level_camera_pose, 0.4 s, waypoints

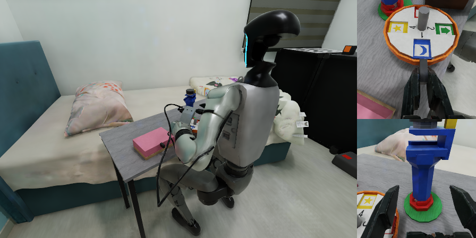R 114 375 791, -88 4 47, 47 0 88, 75. L 50 418 618, 31 59 75, 90 8 -43, 10. Camera 563, 0 49 87, 100 0 0
R529594448412504547547500588075 L512604405531559575590508457010

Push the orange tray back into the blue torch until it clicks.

R528594448412504547547500588076 L491579409540551576588499453000
